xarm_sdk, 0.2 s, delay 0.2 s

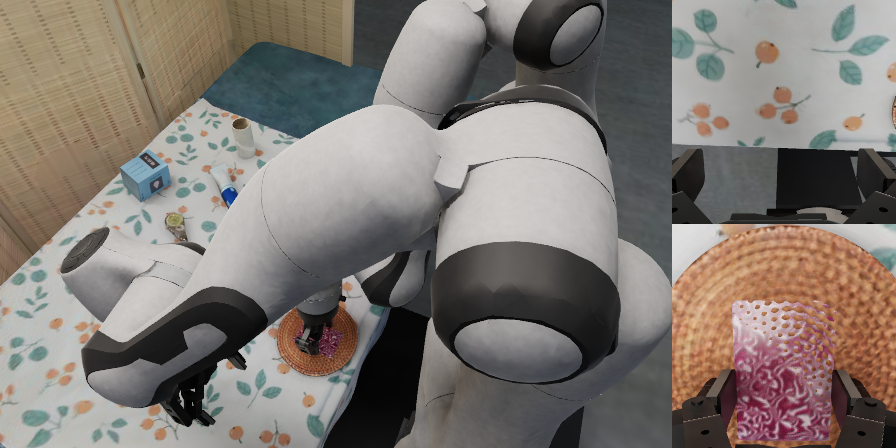R 271 105 24, -2 1 -100, -1 -100 -1, 52. L 335 307 158, -38 1 -93, 0 -100 -1, 85. Camera 69 491 926, 25 -56 -79, -92 -40 0
right.set_servo_cartesian([271.2, 104.6, 23.7, -179.4, 1.2, -0.8])
right.set_gripper_position(524)
left.set_servo_cartesian([334.8, 307.0, 157.7, -179.4, 22.3, 0.0])
left.set_gripper_position(849)

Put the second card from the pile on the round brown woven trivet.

right.set_servo_cartesian([277.7, 103.6, 25.3, -179.9, 0.1, -0.8])
right.set_gripper_position(424)
left.set_servo_cartesian([334.8, 307.0, 157.7, -179.5, 22.3, -0.1])
left.set_gripper_position(850)
